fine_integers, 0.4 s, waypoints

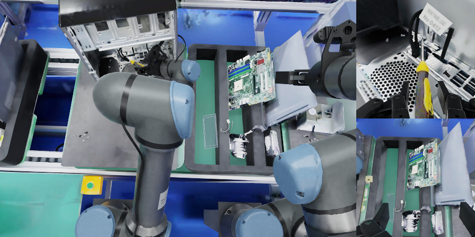R 370 -289 443, 48 2 -87, 3 -100 -1, 88. L 644 180 23, 39 72 -57, 88 -48 0, 39. Camera 63 3 994, 33 0 -94, 2 -100 1
36969,-28891,44301,-30273,-354,-7837,8760,64420,17957,2330,-20870,-12312,-10944,3868

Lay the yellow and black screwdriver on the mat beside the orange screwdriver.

36970,-28892,44304,-30273,-355,-7838,8760,64489,17948,2589,-20870,-12312,-10944,0
